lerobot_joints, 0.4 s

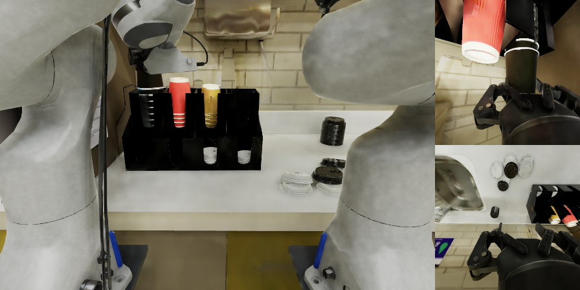R joints -4 -63 -7 -160 -3 127 -10, 354 -284 396, 50 2 -87, -2 100 0, 88. L joints 69 -48 -73 -156 22 191 -76, 557 230 293, 75 44 -49, -52 86 -2, 70. Camera -324 -5 340, 94 1 -34, 1 -100 0
{"right_j1.pos": -3.6, "right_j2.pos": -62.6, "right_j3.pos": -7.5, "right_j4.pos": -159.8, "right_j5.pos": -2.7, "right_j6.pos": 127.3, "right_j7.pos": -10.0, "right_grip.pos": 100, "left_j1.pos": 68.6, "left_j2.pos": -48.1, "left_j3.pos": -73.3, "left_j4.pos": -155.7, "left_j5.pos": 21.8, "left_j6.pos": 190.6, "left_j7.pos": -75.6, "left_grip.pos": 79}

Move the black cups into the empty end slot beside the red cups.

{"right_j1.pos": -3.6, "right_j2.pos": -62.6, "right_j3.pos": -7.5, "right_j4.pos": -159.8, "right_j5.pos": -2.7, "right_j6.pos": 127.3, "right_j7.pos": -10.0, "right_grip.pos": 100, "left_j1.pos": 69.2, "left_j2.pos": -49.7, "left_j3.pos": -74.3, "left_j4.pos": -156.6, "left_j5.pos": 21.1, "left_j6.pos": 191.6, "left_j7.pos": -76.8, "left_grip.pos": 100}
